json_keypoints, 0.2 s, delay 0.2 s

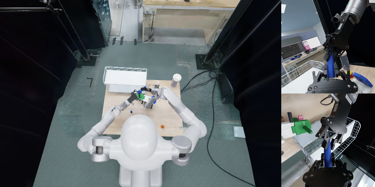R 480 -4 300, 40 61 -69, 4 74 68, 20. L 464 26 276, 64 -74 22, -69 -68 -27, 20. Camera -17 -4 1415, 38 2 -92, 3 -100 -1
{"right": {"points": [431.9, -76.6, 382.3, 478.9, -18.3, 286.4, 480.6, 10.9, 313.3]}, "left": {"points": [387.3, 114.6, 250.2, 450.5, 12.7, 270.8, 477.8, 39.5, 281.5]}}

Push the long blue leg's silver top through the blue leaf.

{"right": {"points": [431.0, -75.8, 382.4, 478.4, -10.3, 293.1, 479.3, 4.4, 306.7]}, "left": {"points": [387.3, 114.6, 250.3, 446.3, 8.7, 269.3, 481.8, 43.5, 283.1]}}
